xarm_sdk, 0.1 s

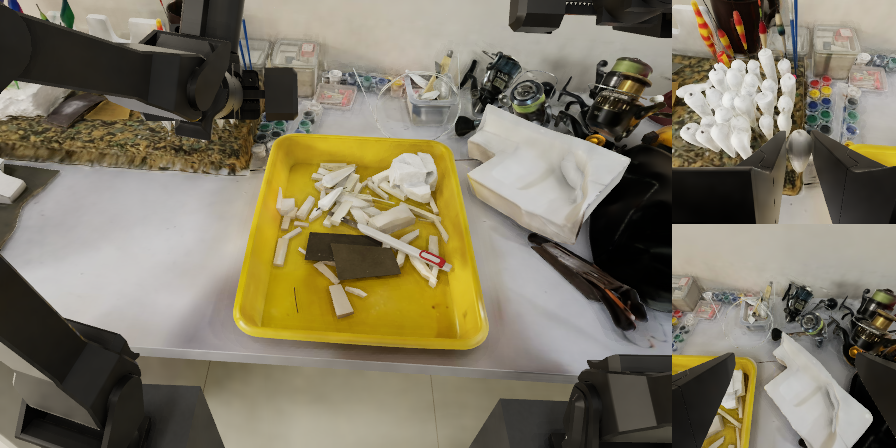R 352 -221 282, 77 2 -63, 2 -100 -1, 86. L 414 173 136, 83 7 -56, 8 -100 -1, 15. Camera -157 21 498, 69 0 -73, 3 -100 2
right.set_servo_cartesian([351.8, -221.2, 282.4, -179.4, -50.8, 0.6])
right.set_gripper_position(850)
left.set_servo_cartesian([413.9, 172.8, 135.7, -179.2, -56.2, 4.1])
left.set_gripper_position(151)

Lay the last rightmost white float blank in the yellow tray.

right.set_servo_cartesian([351.8, -221.4, 282.7, -179.4, -50.8, 0.6])
left.set_servo_cartesian([412.0, 169.3, 136.8, -178.8, -54.0, 3.1])
left.set_gripper_position(127)
